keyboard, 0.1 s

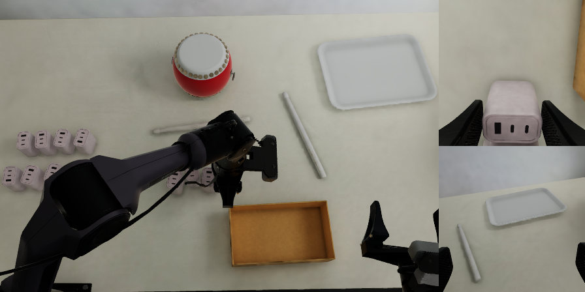R 305 649 143, 9 26 96, 99 6 -11, 100. L 12 810 260, 0 100 0, -2 0 -100, 48. Camera 858, -1 93 38, 100 1 0

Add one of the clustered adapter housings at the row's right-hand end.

L> r14 z14
